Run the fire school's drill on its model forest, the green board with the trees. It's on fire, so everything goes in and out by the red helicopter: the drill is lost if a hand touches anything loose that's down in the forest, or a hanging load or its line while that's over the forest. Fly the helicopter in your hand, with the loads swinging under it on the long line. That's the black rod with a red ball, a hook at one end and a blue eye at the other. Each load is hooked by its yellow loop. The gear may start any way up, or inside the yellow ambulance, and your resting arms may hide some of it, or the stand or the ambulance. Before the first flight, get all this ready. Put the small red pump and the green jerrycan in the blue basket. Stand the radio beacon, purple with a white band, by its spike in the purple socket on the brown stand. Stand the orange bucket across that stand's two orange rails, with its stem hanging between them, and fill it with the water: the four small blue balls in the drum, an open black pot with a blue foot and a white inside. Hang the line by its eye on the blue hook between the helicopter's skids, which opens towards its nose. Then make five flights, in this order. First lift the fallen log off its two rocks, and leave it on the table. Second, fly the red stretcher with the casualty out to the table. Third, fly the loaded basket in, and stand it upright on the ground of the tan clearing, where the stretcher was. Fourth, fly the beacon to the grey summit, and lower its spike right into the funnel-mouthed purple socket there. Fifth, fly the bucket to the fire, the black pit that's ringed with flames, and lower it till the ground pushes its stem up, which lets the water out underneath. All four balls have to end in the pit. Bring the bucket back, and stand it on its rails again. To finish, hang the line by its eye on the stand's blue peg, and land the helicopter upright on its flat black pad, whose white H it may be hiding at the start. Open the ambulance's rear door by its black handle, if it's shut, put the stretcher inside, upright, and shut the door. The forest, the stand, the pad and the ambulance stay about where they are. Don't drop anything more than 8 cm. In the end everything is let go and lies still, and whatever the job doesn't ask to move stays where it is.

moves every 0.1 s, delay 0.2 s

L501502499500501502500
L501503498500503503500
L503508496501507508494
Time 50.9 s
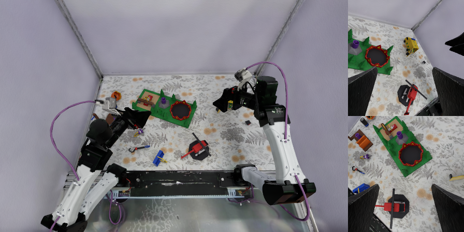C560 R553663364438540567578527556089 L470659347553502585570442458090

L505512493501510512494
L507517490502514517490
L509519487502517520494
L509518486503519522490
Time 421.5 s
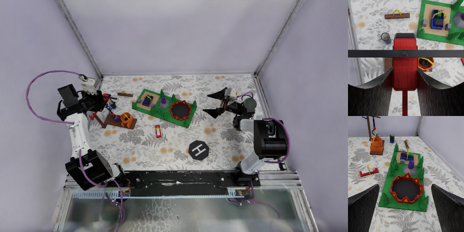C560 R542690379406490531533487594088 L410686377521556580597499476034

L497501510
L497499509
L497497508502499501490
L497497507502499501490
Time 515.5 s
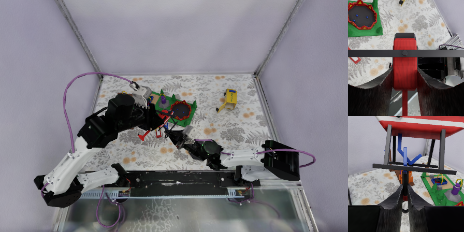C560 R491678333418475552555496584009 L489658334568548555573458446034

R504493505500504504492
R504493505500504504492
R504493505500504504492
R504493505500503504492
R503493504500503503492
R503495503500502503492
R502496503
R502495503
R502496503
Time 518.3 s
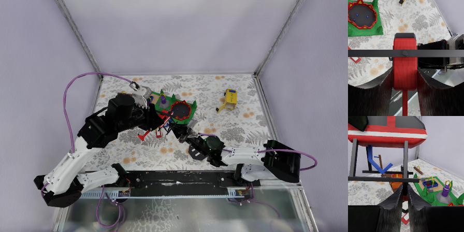C560 R496675342423471557560498580009 L489658334568549555573458446034

R510516508498495498492
R507523504498494497492
R503530498498494497492
R502535497498495496492
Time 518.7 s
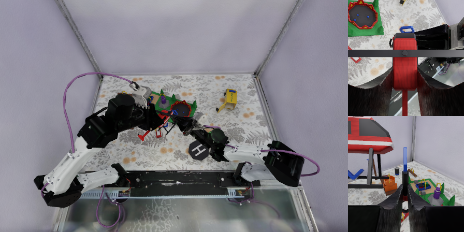C560 R501674349424469557561498579009 L489658334568549555573458447034

R501536495498496497492
R502533495498496498492
R503529495497498499492 L496499504502500502490
R503528495496499498492 L491498508503501503490
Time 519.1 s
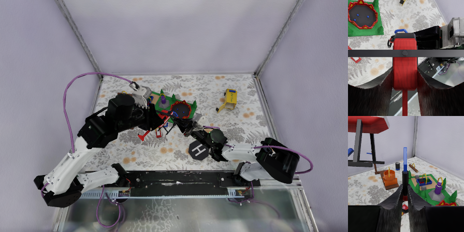C560 R501682350422472556559498581009 L489658334568549555573458447034

R503527493493501496492 L480497517506502508490
R502529492489503494492 L471494523510503511490
R502527493489503493492 L476494519510505511490
R502531492486505491492 L475496518510507513490
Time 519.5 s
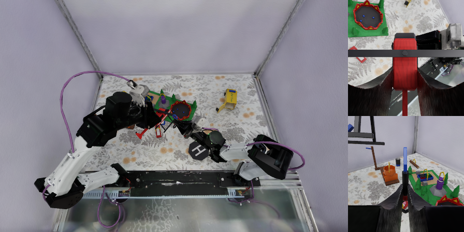C560 R501686350423474558560499580009 L483657339564550559577463448034

R503531494484506489492 L474497518510509515490
R502533494482507488492 L469496524511508516490
R501534495480508487492 L467496525512508517490
R499533495479510487492 L468496523512510517490
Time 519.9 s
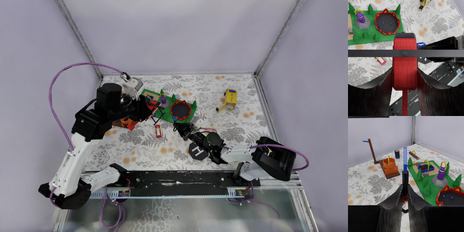C560 R501692348424486563563504578009 L473656347558552563580477445034

R500529496482508488492 L476497516510510514490
R501532495481509487492 L483498512508509512490
R503534495480510485492 L489499507506509509490
R502535493477512484492 L494498504505507506490
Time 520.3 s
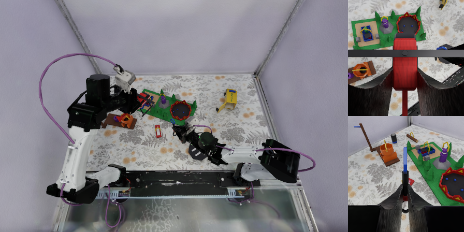C560 R500697347427501568568509573009 L464655354553553566581492441034

R502536492476512484492 L497498502503505504490
R505540492475513483492 L502499499502505502490
R507546491474513481492 L503499499501504501490
R508550489474513479492 L503499499501503501490
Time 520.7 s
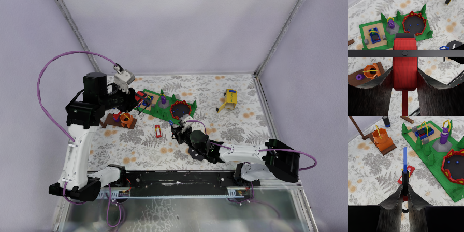C560 R497701346435522573576516563009 L461655356553554566578499438034

R509548487474512479492 L502499499500503501490
R511545487475513480492 L502499499
R512543486475513480492 L502499499
R513542485475513480492 L503499499
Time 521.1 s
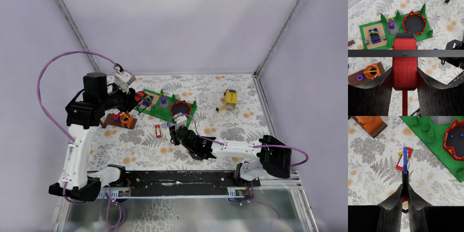C560 R495711345447548571584518551009 L461654355553554565578500437034

R514541484476512480492 L503499499
R514541483475512480492 L502499499
R515540481475511481492 L502500499
R515538481474511481492 L502500499
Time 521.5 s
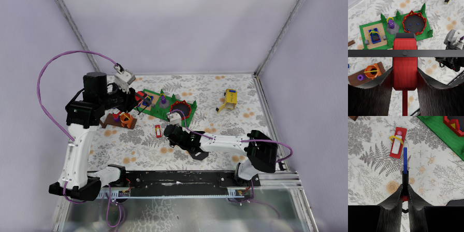C560 R494718344461565565591515539009 L461654355553554565578500437034

R516537479474511481492 L502500499
R517535481476510482492 L502500499
R519533483479509484492 L502500499
R521528484483507486492 L502499500
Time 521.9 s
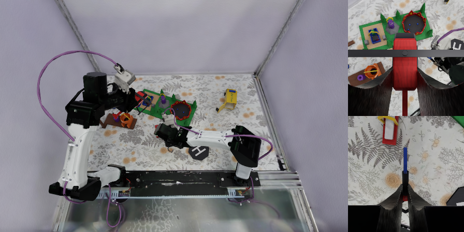C560 R492728341477583551596510527009 L461654355553554565577500437034

R520522486488505489492 L502500499
R517518489491504491492
R515515491493503492492
R514516492494503493492
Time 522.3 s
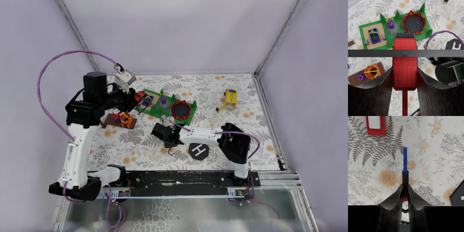C560 R494734339485589543598506521009 L461654355553554565577500436034

R514514493494502493492
R514514493495502493492
R514514494496502494492
R514513494496501494492
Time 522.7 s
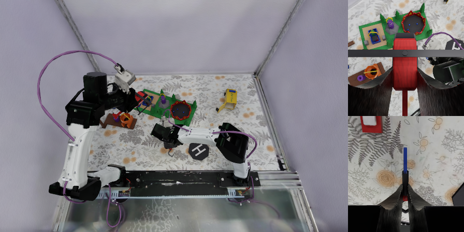C560 R494737338487590541598505520009 L461654355554554565577500436034

R513511494496501494492
R513510494497501494492
R514510494497501494492
R514510495497501494492
R514509495497501494492
R513509495497501494492
R513509494497501494492
R513509495497501494492
R513509495497501494492
R513509495497501494492
R513509495497501494492
R513509495497501495492
R513508495497501495492
R512507495497501495492
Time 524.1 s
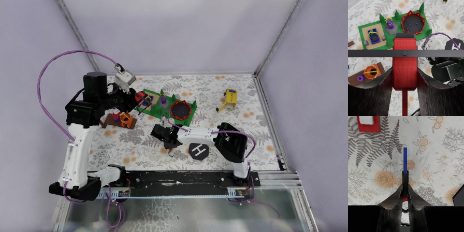C560 R494738338488591540598504520009 L462654355554554564577500436034

R512506495497501495492
R512506494497501495492
R511505495498501496492
R510505495498500496492
R510505495498500496492
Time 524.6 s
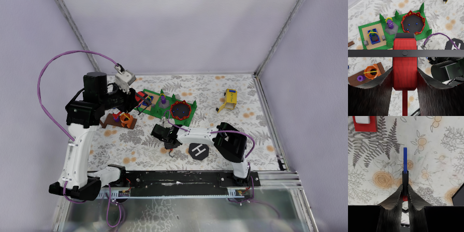C560 R495739338489591540598503519009 L462654355554554564577500436034

R510505495498500496492
R510505495498500496492
R510505495498500496492
R510505495498500496492
R510505496498500496492
R509505496498500497492
R507504497
R506504497
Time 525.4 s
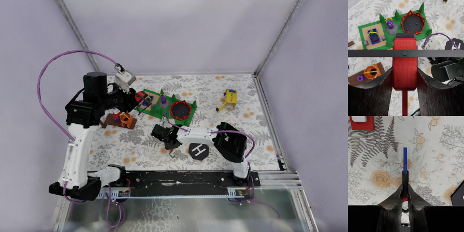C560 R496739338491592539598502519009 L462654355554554564577500436034

R506504497
R506504497
R506504497
R506504498
R505503498
R503501499
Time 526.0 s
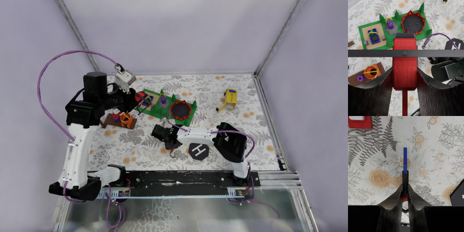C560 R497739337491592538598501519009 L462654355554554564577500436034

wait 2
R502502500
R502504499
R501507500
R500508500
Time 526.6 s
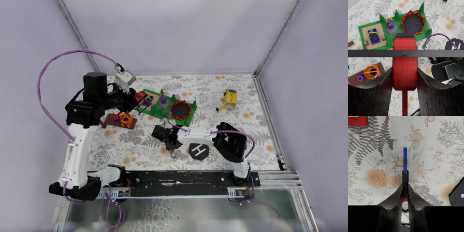C560 R498740337492592538598500519009 L462654355554554564577500436034

R497507501
R496508502
R495508502
R495506502
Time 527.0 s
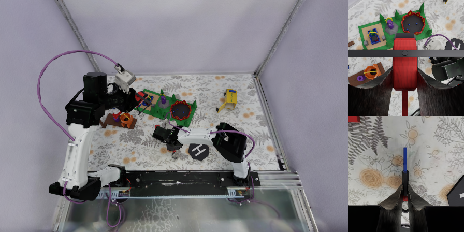C560 R499742336494593537598499519009 L462654355554554564577500436034

R494504502
R494502503
R494502503
R494501503
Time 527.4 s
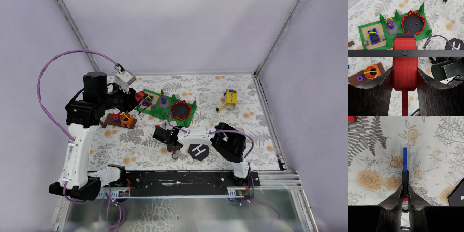C560 R499743336494593537598499519009 L462654355554554564577500436034

R494501502
R495502502
R495501502
R495501502
R495501502
R495502502
R495501502
R495502502
R496501502
R496501502
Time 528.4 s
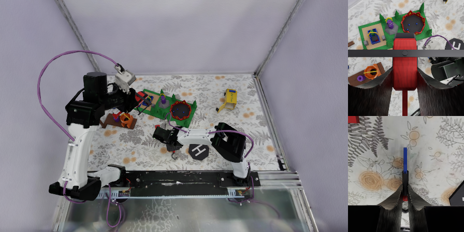C560 R498743336493592537598500519009 L462654355554554564577500436034

R496501501
R496501501
R496501502
R496501501
R496501501
R496501502
R496500502
R497500502
R497500501
R496500502
R495501502
R493501502
R493501502
R493500503
R492498503
R492498503
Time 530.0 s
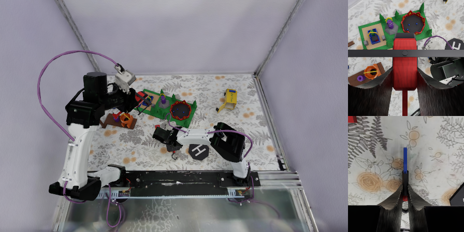C560 R499744336494593537598499519009 L462654355554554564577500436034

R492498503
R492498503
R492498502
R492498503
R492498503
R492498503
R492498503
R493498503
R493498502
R495498502
R496498502
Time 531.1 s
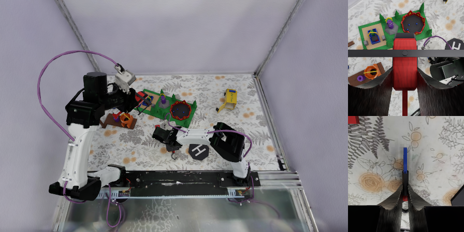C560 R498744337494593537598499519009 L462654355554554564577500436034

R496498502
R496498502
R496498502
R496498502
R496498502
R496498502
R496498501
R498498501
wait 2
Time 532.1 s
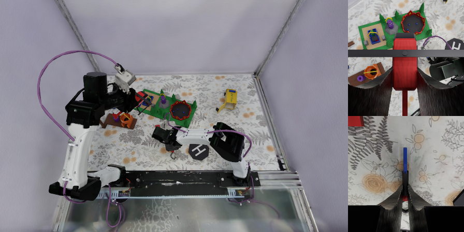C560 R497744337492592538598501519009 L462654355554554564577500436034

R502499499
R502499499499500499514
R502499499499500499514
R502499499499500499513
R503499499
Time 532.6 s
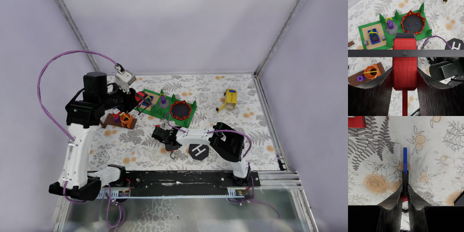C560 R496744337492592538598501519020 L462654355554554564577500436034

R503499499
R503499499
R503499499
R503499498
R504499498
R504499498
R504499498
R504500498
R504499498
R504499498
R504500498
R504499498
R504500498
R504500498
R504500498
R504500498
R504500498
R504500498
R504500498
R503499499
R502499499
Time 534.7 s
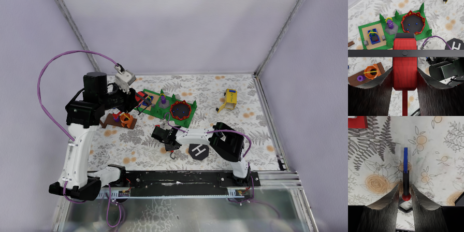C560 R496744337492592537598501519021 L462654355554554564577500436034

hold
hold
hold
hold
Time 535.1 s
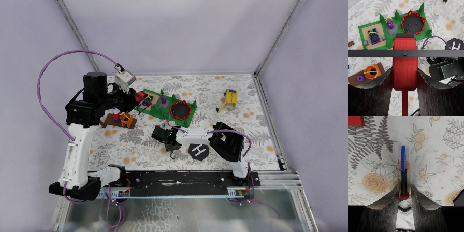C560 R497744337493593537598500519021 L462654355554554564577500436034

R501495499
R501491498
R502481495
R501471492
R505459491502500502500
R509450490503500503500
R521451494505500503512
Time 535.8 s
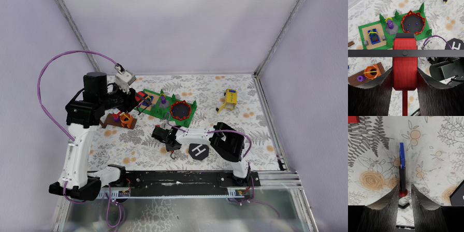C560 R498741336495593536598499518021 L462654355554554564577500436034

R530455498507500502512
R533466501507500500509
R544478503507500497514 L503502500
R550485507507500495514 L506505498
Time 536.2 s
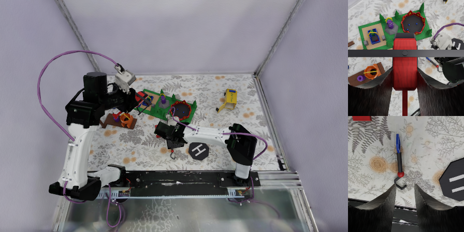C560 R502725335488591540598506517033 L462654355554554564577500436034

R555487511508500494509 L508507498
R544488510508500495500 L507507499
R541486510508499496513 L511514498501499499490
R542487509508499496513 L517519497
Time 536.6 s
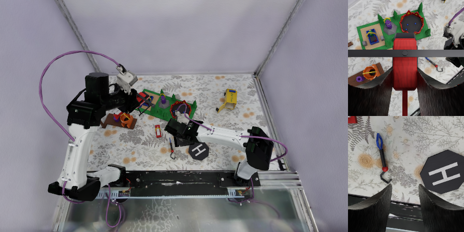C560 R514719337489589544599505515046 L464655354555555563575500434034

R550487510508499495509 L523524494500500499490
R542489508508499495500 L517517498
R541488509508498495513 L518517501502497499490
R542490508508498494513 L522521500503497499490
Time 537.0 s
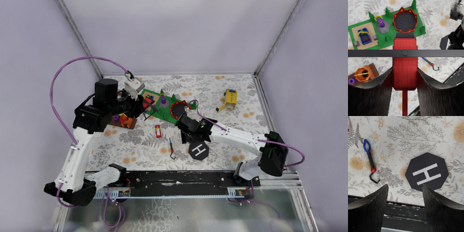C560 R524713340488586549599506513058 L470661350557556560573499431034

R550490510508499494510 L529527496502498499490
R542492508507499494500 L523521498502497498490
R541490507507498494512 L522519502503495497490
R540492507507498494512 L523519502504495497490
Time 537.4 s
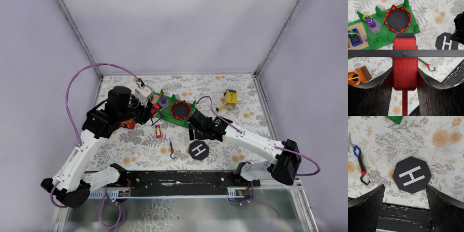C560 R535707343488583555599506512071 L479669347559557557570499429034

R547492508506498493508 L528524499503495497490
R539495506505498494500 L523519499503496498490
R536493505505497495506 L523518501503495497490
R535495504504496495506 L524520502503495497490
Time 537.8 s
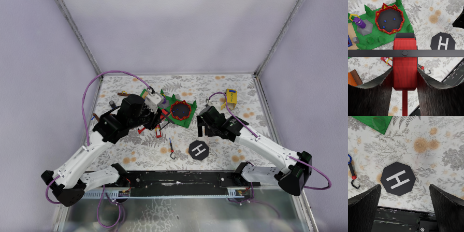C560 R547701347491578561599505510082 L487676344559557557569500428034

R541493505504496495505 L530527500502496498490
R532495503503496496500 L525524500501497498490
R530495503503494496500 L525524501502496498490
R529495504503493496500 L525523501503496497490
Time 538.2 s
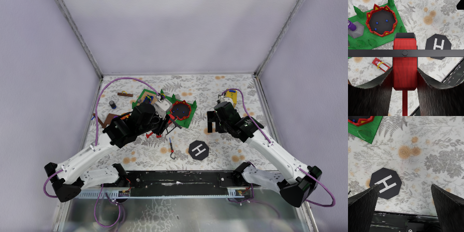C560 R559695349493574566600503507088 L495682341560557556568500427034

R535492507504495497500 L530527498503496497490
R527493505504495498500 L525524499502497498490
R524490506505493498500 L525524500502496498490
R524487508505492498500 L526523500502496497490
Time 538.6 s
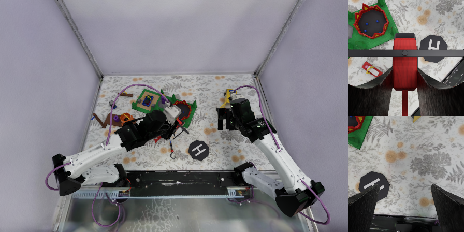C560 R570692351496572569600502504088 L504690339561557555567500426034

R531483511506493498500 L531527497502496497490
R524482510507493499500 L524525497502497498490
R518479511508491499500 L524525498502496498490
R516480511508490499500 L525524499502496497490
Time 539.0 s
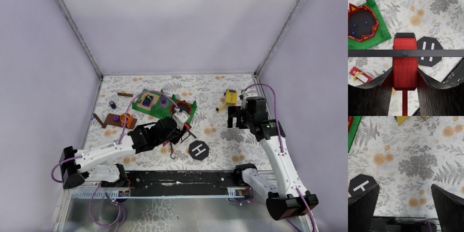C560 R581689353498571570600501502088 L513697336561557555566500425034

R520478512509491499500 L531528496502497497490
R516482511508493499500 L523525496502497498490
R508485510507492499500 L522525497502497498490
R502488510506491499500 L523523497502496497490
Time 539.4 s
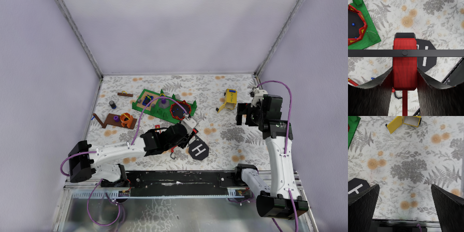C560 R590684354498567575600501502088 L521705334562557554565500424034

R503489510505492499500 L528526496502497497490
R503490509505494499500 L520522497502497498490
R500492507504494498500 L516519499502497497490
R497493506504495498500 L513513502503496496490
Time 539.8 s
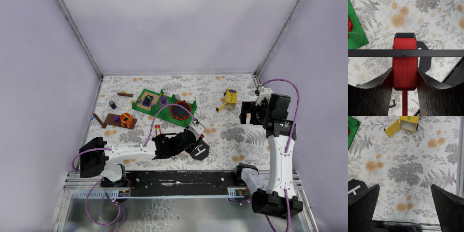C560 R591682355495565576600501505088 L529713331562558553564501423034

R497494506504495498500 L513515502503496496490
R497494506504496499500 L511519500502497498490
R498494506504496499500 L506517501502497498490
R498494506504496499500 L502514502502497498490
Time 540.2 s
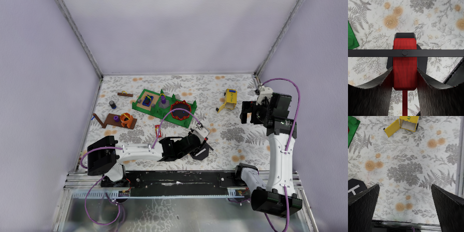C560 R591683355494566575600502507088 L534717330563556553564500424034

R498494506504496499500 L499513503502496498490
R498494506504496499500 L497515503502496499490
R498494506504496499500 L496516502501497500490
R498494506504496498500 L495516502501497500490
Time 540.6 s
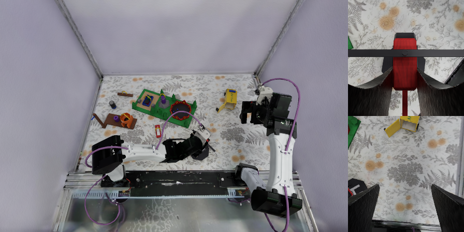C560 R591683355493566575600502507088 L536719330564555554565500424034

R498494506504497498500 L494515502501497500490
R498494506504497498500 L494512502501497500490
R499494506504497498500 L494511502501497500490
R499494506504497499500 L494509502502497500490
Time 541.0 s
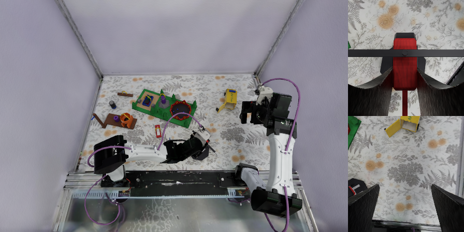C560 R591683355493566575600502507088 L536722330564555554565500424034

R499494506504497499500 L494508502502497500490
R498494506504497498500 L493509502501497501490
R498494506504497498500 L493509502501497501490
R499494506504497498500 L493509502501497501490
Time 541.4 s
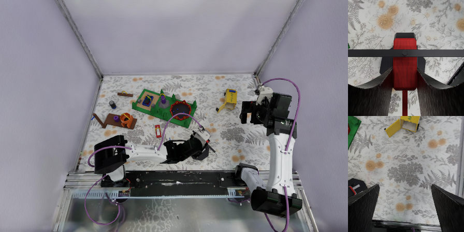C560 R591683355493566575600502507088 L536722330564554554565499424034

R499494506504497498500 L493509502501497501490
R499494506504497499500 L493509502501497501490
R498494506504497499500 L493509502501497501490
R499494506504497498500 L494508502501497501490
R498494506504497498500 L496505502
R499494506504497498500
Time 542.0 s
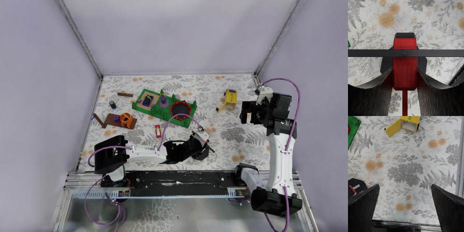C560 R591683355493566575600502507088 L535724330563555555566500425034

R499494506504497499500
R499494506504497498500
R498494506504497498500
R498494506504497499500
